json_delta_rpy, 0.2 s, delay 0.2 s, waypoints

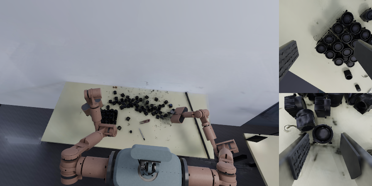R 518 -181 30, 26 56 -79, 91 -42 0, 43. L 435 422 143, 3 2 -100, 68 -73 1, 82. Camera -89 40 1396, 51 3 -86, 9 -100 1

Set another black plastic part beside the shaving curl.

{"right": {"position": {"x": 3.5, "y": 6.3, "z": -8.0}, "rotation": {"roll": 0.0, "pitch": -0.1, "yaw": -0.5}, "grip": 0.23}, "left": {"position": {"x": 0.1, "y": -0.8, "z": 0.5}, "rotation": {"roll": -0.1, "pitch": 0.0, "yaw": -0.1}}}
